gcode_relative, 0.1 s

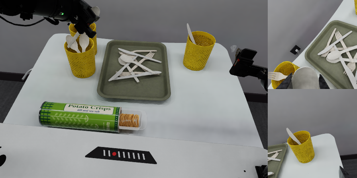R 242 -293 202, 98 5 -18, 1 -98 -22, 88. L 353 107 230, 73 -45 -51, -66 -63 -40, 30. Camera -166 -13 507, 68 0 -73, 4 -100 3

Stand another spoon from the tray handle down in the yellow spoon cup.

T2 G91 G1 X3.7 Y8.4 Z4.5 A-4.1 B-0.5 C1.1 S0.0
